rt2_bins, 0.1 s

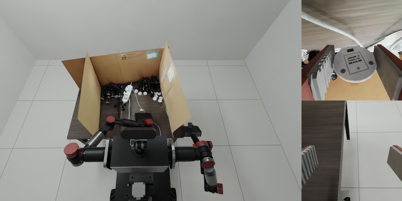R 310 -386 70, 77 4 -63, 2 -100 -3, 70. L 445 13 60, 83 17 -53, -9 98 18, 37. Camera -166 -39 1324, 49 -2 -87, -1 -100 2

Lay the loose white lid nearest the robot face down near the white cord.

0 128 128 128 128 128 128 0 126 132 127 120 129 138 135
